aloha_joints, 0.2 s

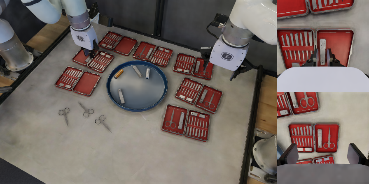R joints -15 -25 -20 25 -13 48 72, 177 -286 128, 1 0 -100, -9 -100 0, 89. L joints 18 -4 10 20 0 21 -57, 153 262 27, 0 0 -100, 6 100 0, 20. Camera -358 -215 703, 50 23 -83, 40 -91 -1
[0.316, -0.071, 0.174, 0.346, 0.002, 0.373, -0.993, 0.23, -0.264, -0.444, -0.342, 0.430, -0.230, 0.841, 1.262, 1.00]

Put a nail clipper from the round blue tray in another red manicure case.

[0.316, -0.071, 0.174, 0.346, 0.002, 0.373, -0.993, 0.31, -0.264, -0.444, -0.342, 0.430, -0.230, 0.841, 1.262, 1.00]
